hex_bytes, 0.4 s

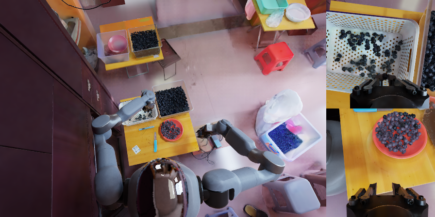R 266 1351 277, -42 91 1, 0 -1 100, 33. L -130 1313 469, -8 100 4, 93 7 35, 14. Camera 1459, 0 94 35, 100 1 0

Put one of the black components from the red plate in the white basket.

800800800800800800AB390E7E79E47F382B82FFFF
